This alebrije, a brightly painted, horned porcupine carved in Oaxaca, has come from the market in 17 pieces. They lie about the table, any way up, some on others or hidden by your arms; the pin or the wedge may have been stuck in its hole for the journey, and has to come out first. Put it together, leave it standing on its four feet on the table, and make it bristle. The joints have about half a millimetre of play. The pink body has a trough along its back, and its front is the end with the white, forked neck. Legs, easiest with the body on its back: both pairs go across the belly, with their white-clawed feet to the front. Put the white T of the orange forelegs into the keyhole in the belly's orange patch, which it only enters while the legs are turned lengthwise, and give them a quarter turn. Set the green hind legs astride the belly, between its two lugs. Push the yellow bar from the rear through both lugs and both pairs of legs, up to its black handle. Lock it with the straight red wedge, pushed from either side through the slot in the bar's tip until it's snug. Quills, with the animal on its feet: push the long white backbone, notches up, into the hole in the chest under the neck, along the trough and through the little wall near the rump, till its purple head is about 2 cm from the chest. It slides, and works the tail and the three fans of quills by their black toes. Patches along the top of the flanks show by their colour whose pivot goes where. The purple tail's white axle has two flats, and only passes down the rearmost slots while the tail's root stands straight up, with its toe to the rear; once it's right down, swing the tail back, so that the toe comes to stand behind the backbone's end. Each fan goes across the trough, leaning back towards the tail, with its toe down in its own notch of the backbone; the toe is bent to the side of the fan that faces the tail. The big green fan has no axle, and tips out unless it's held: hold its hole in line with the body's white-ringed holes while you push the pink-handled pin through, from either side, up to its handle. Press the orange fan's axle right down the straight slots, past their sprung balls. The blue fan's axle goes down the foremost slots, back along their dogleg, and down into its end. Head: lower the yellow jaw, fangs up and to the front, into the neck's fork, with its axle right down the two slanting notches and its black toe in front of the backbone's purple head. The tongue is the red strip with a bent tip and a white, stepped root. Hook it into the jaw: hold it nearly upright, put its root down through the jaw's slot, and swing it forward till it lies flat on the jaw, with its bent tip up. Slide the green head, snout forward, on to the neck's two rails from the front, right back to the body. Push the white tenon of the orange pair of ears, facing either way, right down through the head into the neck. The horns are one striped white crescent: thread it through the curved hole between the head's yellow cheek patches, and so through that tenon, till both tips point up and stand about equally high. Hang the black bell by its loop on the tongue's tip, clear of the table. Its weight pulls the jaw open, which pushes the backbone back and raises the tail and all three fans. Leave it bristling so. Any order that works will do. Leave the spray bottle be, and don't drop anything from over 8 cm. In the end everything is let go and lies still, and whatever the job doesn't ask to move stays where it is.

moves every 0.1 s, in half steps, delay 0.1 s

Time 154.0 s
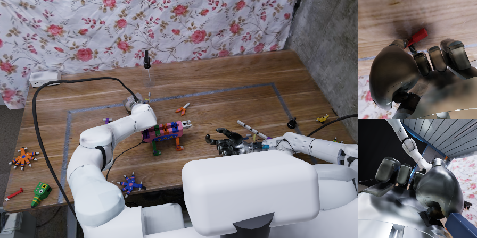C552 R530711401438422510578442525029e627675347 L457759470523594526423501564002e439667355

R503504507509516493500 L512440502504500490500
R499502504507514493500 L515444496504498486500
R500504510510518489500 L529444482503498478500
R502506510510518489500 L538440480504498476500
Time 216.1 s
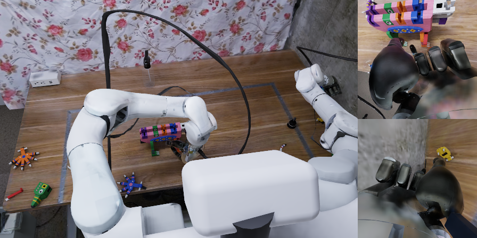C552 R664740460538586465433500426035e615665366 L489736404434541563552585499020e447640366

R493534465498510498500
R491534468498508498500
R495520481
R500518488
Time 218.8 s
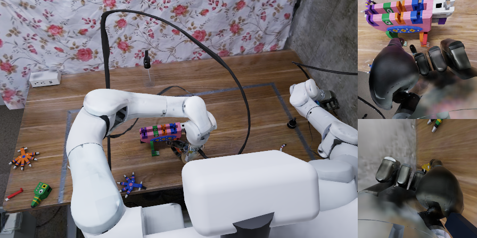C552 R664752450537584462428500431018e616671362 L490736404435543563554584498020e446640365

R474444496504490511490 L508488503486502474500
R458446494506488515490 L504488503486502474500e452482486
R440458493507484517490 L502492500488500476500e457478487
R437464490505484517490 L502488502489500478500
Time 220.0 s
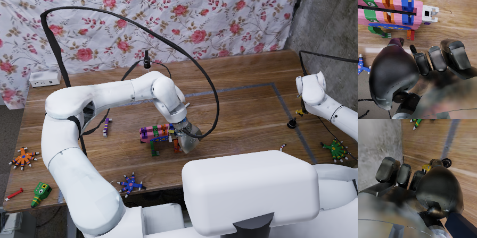C552 R634733445518596477450489414018e637658344 L495731405465578552583551479020e428634359

R457484491503492509490 L498498498495498493500e493482495
R445482489504488513490 L498496502497500495500
R433478490506486515490 L501494504497500491500
R459484492505492509490 L499498504
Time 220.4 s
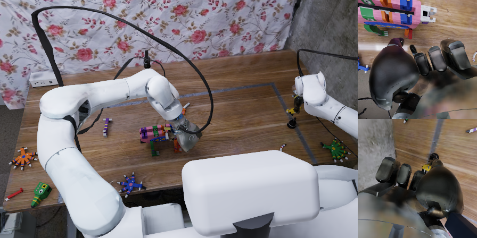C552 R623729444512598481458488410018e639656341 L495730405470582549586545477020e426632358

R457486491503492509490
R443484489504490511490 Le502486500
R431480489506488513490e504508484 Le502484500
R457488491503492509490e502514488
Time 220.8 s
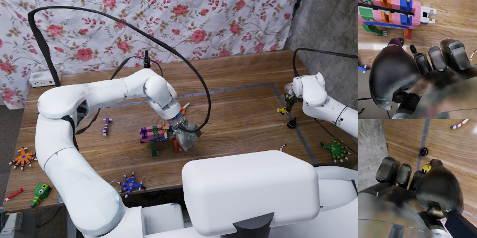C552 R612726442505599485465488407018e641654339 L495730405472583549587543477020e426631358

R455490489503492509490
R441488487504490511490
R429484487504488513490
R457490491503492509490e497520493
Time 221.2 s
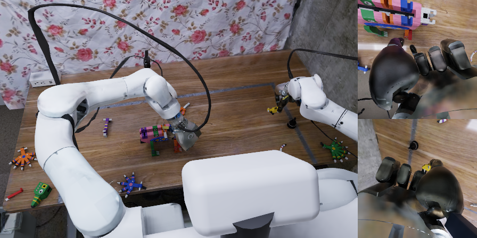C552 R600724440499599487472487405018e641656337 L495730406471582549587544477020e426630358

R455490493503492509490e495528491
R439490489502492510490
R427486487504488513490
R453492491503492509490
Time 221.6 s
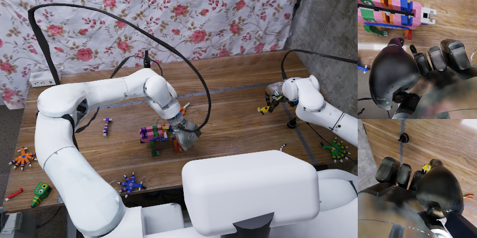C552 R589722438493599489479488403018e640660336 L495730405471582549587544477020e426630358

R453492491503492509490e493532495 Le504488501
R439490489504492511490e488540496 Le504488501
R426490484504490513490 L498498502
R453494491503492509490
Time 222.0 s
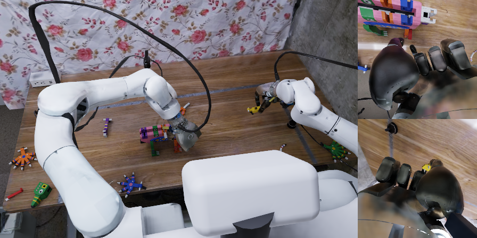C552 R578720436487599491486489402018e639665336 L495730405471583549587543477020e426629358

R453494491503492509490
R439492489502492510490
R425490486502490512490e481534505
R451494490503492509490e486526502
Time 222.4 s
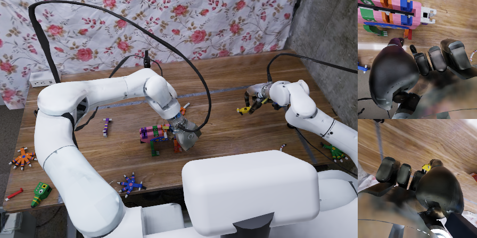C552 R567718434480598492493490401018e637668336 L495730405472583549587543477020e426629358

R451496490503492509490
R441494489505492509490
R426494484504490511490
R449496488501492508490
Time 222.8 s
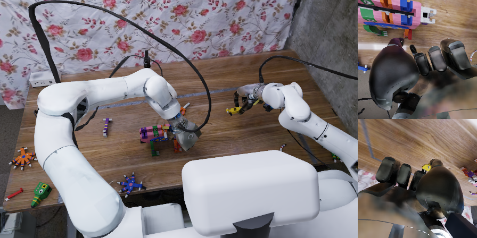C552 R556717432475597493499493400018e634673337 L495730405472582549587544477020e426629358

R451496490501492508490
R439494490503492509490
R425496486504490511490
R449498490503492509490
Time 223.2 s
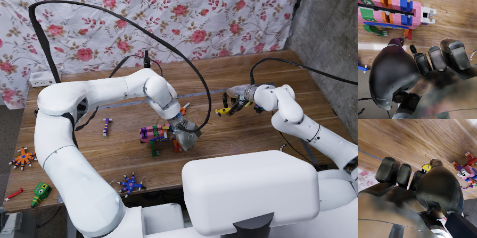C552 R544716430469595493505494400018e630677339 L495730405472582549587544477020e426629358

R451500488501494506490
R437498488503492509490
R424498484502490510490
R451498488501494506490
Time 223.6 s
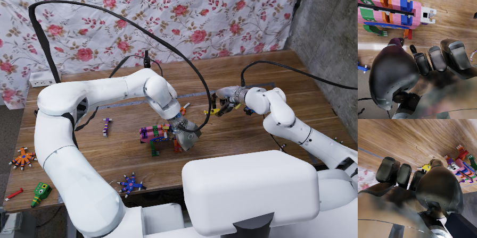C552 R533715428464593493511497401018e626681341 L495730405472582549587544477020e426629358

R455502491501494506490
R451506492503494507490
R449510488501494506490
R459508490499494504490
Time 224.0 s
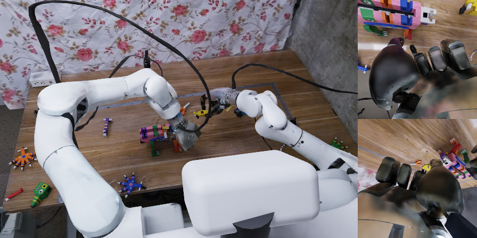C552 R523716427460591493515499401018e622685342 L495730405472582549587544477020e426629358

R479504495
R486510498502498502490
R488518498
R489524494
